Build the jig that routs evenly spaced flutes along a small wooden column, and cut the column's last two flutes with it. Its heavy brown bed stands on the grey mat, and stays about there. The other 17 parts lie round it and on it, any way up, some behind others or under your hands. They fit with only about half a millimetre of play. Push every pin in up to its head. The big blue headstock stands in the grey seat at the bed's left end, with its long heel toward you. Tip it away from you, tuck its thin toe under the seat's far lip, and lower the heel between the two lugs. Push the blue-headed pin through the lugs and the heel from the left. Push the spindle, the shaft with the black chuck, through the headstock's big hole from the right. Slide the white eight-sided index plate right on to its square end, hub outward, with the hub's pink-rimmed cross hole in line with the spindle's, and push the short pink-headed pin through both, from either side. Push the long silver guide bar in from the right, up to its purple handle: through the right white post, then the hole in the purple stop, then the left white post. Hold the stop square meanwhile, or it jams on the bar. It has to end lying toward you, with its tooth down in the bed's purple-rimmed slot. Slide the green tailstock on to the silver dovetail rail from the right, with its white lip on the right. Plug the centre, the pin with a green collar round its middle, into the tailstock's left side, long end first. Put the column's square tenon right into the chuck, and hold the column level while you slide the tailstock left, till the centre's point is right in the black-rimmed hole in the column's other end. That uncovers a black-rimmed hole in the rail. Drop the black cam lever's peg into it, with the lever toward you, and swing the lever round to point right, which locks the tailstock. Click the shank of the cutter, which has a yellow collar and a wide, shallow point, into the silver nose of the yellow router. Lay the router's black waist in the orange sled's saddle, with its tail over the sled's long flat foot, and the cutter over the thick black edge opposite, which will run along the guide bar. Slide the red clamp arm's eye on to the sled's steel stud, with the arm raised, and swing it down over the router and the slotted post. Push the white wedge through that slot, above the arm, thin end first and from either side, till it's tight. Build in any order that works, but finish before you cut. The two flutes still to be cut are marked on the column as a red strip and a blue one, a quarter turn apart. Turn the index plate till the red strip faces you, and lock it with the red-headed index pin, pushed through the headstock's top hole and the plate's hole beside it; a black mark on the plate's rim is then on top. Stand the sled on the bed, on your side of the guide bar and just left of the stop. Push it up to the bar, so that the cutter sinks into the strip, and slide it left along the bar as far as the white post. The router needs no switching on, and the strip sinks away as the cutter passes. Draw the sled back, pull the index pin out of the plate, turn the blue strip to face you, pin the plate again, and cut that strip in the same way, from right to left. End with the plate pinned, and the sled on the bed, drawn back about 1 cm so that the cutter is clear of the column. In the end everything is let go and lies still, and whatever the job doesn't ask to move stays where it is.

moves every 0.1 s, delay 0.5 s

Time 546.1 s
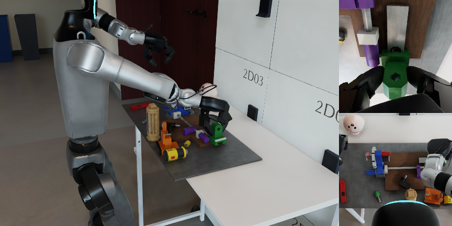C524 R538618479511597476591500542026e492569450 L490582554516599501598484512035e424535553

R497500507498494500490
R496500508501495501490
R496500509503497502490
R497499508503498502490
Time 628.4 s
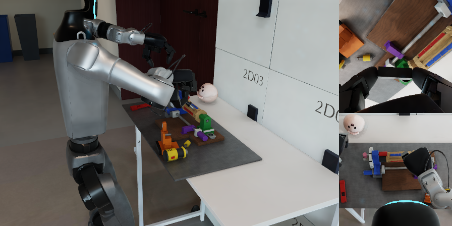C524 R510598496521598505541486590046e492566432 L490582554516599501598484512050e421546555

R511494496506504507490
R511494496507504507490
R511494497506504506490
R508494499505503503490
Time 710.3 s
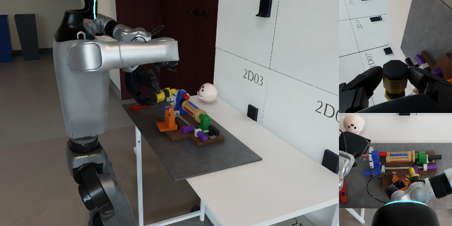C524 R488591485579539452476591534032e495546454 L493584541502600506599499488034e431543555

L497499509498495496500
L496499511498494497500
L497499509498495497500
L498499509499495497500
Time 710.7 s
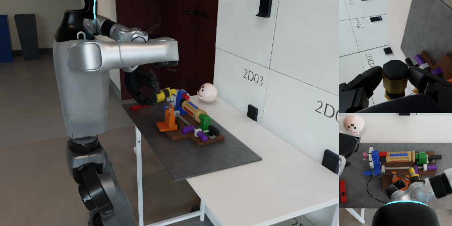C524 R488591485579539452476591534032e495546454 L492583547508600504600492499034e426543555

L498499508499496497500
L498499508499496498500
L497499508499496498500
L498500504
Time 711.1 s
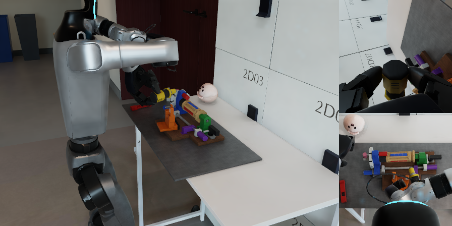C524 R488591485579539452476591534032e495546454 L491582550512599502599488506034e424543555

hold
hold
hold
R502505509503506502490
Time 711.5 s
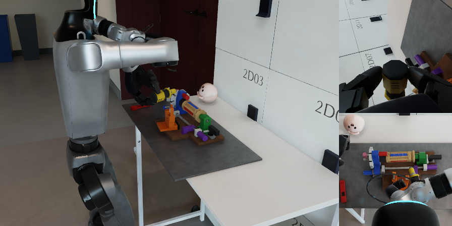C524 R488591485579539452476591534032e495546454 L490582553515599502598485511034e423543555

R503509518507512505490
R504512525511517506490
R506512527513519506490
R506512528513519505490
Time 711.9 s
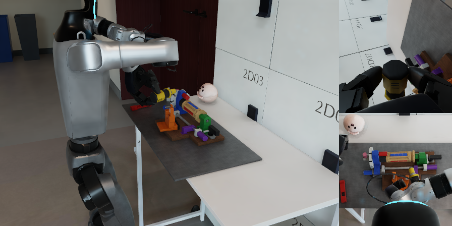C524 R488591485579539452476591534032e495547454 L490582554516599502598484512034e422542555

R507511527513518505490
R506506519509512503490
R506505517508511502490
R505505516508510502490
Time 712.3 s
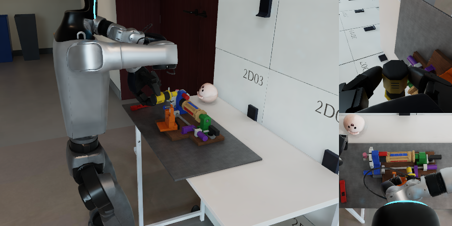C524 R488595490569547445475587543032e495549457 L490582554516599501598484512034e422542555

R504506517508510503490
R505503513507508501490
R504503510505505500490
R504504507504503500490
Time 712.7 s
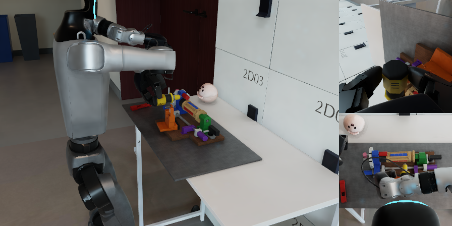C524 R489599498554557439479580557032e493554460 L490582554516599502598484513034e422542555

R503506506503502500490
R503506505503502499490
R503507505503502499490
R503505503
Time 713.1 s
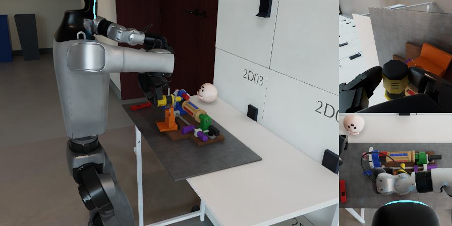C524 R490601503546564438483575564032e492556462 L490582554516599502598484513034e422542555

R502502502
R502500501
R502499501
R502499501
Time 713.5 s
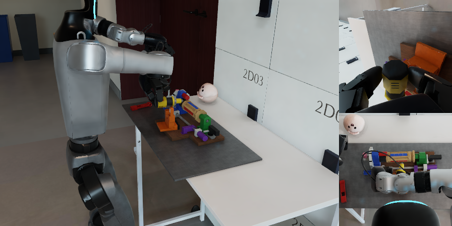C524 R490604504542566438484573567032e492557463 L490582554516599502598484513034e422542555

R502499501
hold
hold
hold
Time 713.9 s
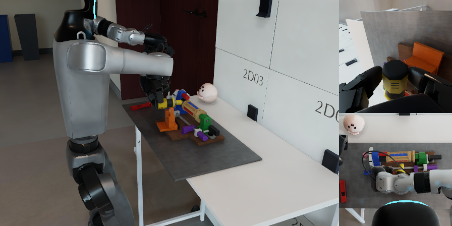C524 R491605505541567438485572568032e492558463 L490582554516599502598484513034e422542555

hold
hold
hold
R500506500
R500513500499499499490
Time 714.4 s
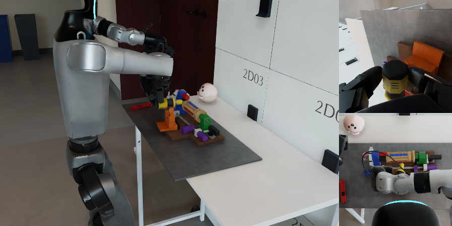C524 R491605505543567439485572568032e491558463 L490582554516599502598484513034e422542555

R500518500
R501519500
R501513500
R501508500
R501505500
R500505500
R499504500
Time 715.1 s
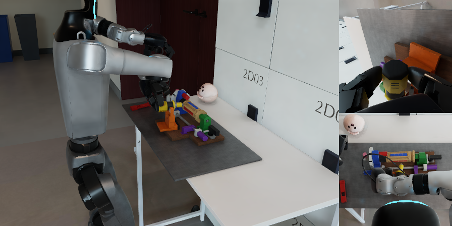C524 R491608505544566439485573567032e491560463 L490582554516599502598484513034e422542555

R497504499
R496504499
R496504499
R496505499
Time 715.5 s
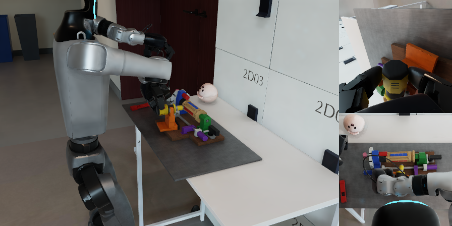C524 R492611505544566439485572567032e490561463 L490582554516599502598484513034e422542555

R497505500
R498505500
R498506500
R498506500
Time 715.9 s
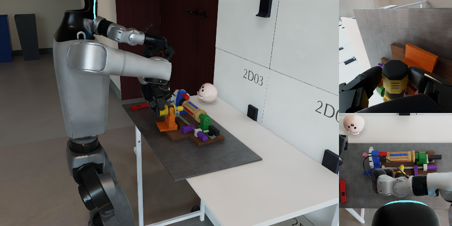C524 R492611505544565439486573567032e490561463 L490582554516599502598484513034e422542555

R497507500
R497507500
R496509500
R496510500
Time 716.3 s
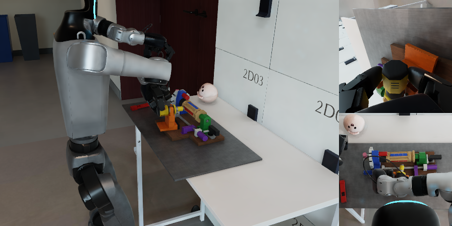C524 R492612505545565439487573567032e490562464 L490582554516599502598484513034e422542555

R496512500
R496513500
R496511500
R496509500
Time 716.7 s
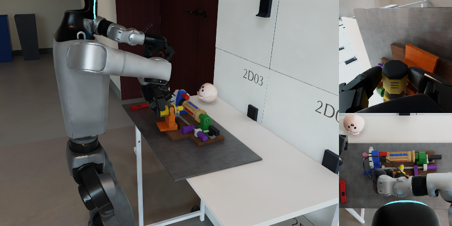C524 R492612505545565438487573567032e490562464 L490582554516599502598484513034e422542555

R496508500
R496508500
R496508500
R496507500
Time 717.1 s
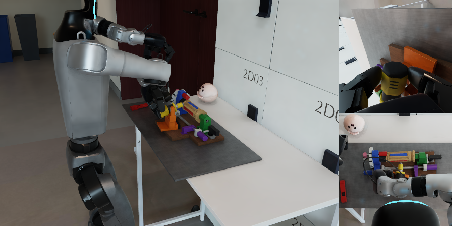C524 R492613505545564438487573567033e490562464 L490582554516599502598484513034e422542555

R496507500
R496507500
R495507500
R495507500
R495507500
R495507500
R496507500
R497501500500499502490
R498495500500499501490
R498491500502500502490
R499487499504501503490
R498490501510502507490
R497492501514501511490
R496495502517501514490
